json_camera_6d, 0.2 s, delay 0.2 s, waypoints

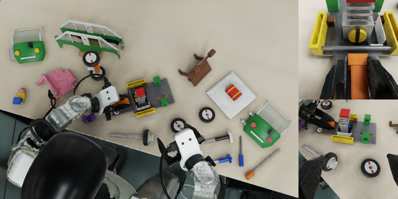R 65 96 799, -41 -56 72, 88 -44 16, 80. L -73 7 943, 83 -10 55, 29 91 -28, 22. Camera 928, 0 -30 -95
{"right": {"position": [0.065, 0.096, 0.799], "rotation": [-0.229, -0.700, -0.677, 0.881, -0.444, 0.160], "gripper": 0.080}, "left": {"position": [-0.073, 0.007, 0.943], "rotation": [0.477, -0.394, -0.786, 0.294, 0.914, -0.279], "gripper": 0.022}}

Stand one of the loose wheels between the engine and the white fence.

{"right": {"position": [0.099, 0.109, 0.843], "rotation": [-0.258, -0.650, -0.715, 0.870, -0.479, 0.121], "gripper": 0.081}, "left": {"position": [-0.073, 0.007, 0.943], "rotation": [0.476, -0.396, -0.785, 0.299, 0.913, -0.279], "gripper": 0.000}}
